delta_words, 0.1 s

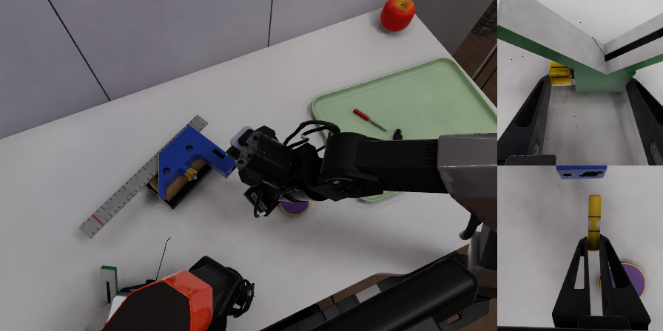R 17 605 240, -38 87 32, 67 1 74, 9. L -220 663 26, -87 49 10, 11 0 99, 62. Camera 687, 0 91 41, 100 0 0

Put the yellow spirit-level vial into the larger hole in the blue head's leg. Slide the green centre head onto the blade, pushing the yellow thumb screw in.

R tipaway 0 close 9 L up 3 away 1 tipaway 0 close 12
